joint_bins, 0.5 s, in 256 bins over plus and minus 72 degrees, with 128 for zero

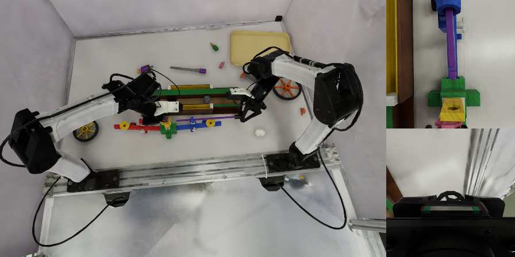R joints 22 101 66 -74 -40 -65, 183 -210 112, -47 51 -72, -83 1 55, 45. L joints -50 93 68 -45 17 43, 196 94 129, -1 -43 -90, -100 9 -3, 21. Camera -145 5 885, 36 -2 -93, -9 -100 -2

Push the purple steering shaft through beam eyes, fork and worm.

132 126 126 133 127 136 2 129 129 131 124 132 133 48
